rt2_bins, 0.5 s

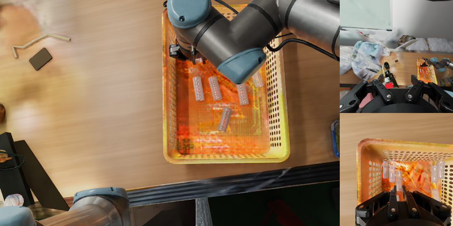R 494 127 47, 0 0 -100, -12 -99 0, 21. L 258 619 707, 47 -4 -88, 0 -100 4, 88. Camera 220 114 906, 17 12 -98, -14 -98 -15

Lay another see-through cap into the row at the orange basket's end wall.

0 133 129 118 128 128 128 255 128 128 128 128 128 128 0
